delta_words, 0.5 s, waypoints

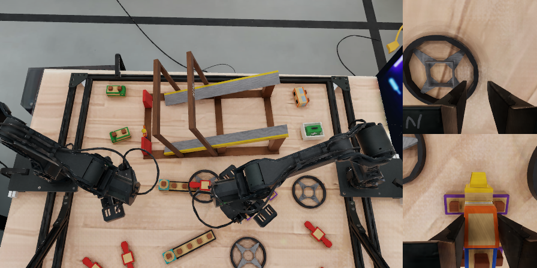R 128 958 200, -3 100 -2, -63 0 78, 31. L -258 982 226, 0 100 0, 34 0 -94, 22. Camera 1029, 1 92 40, 100 -1 0

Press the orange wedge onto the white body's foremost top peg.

R right 3 down 9 tipright 1 close 19 L right 2 tipaway 0 close 1
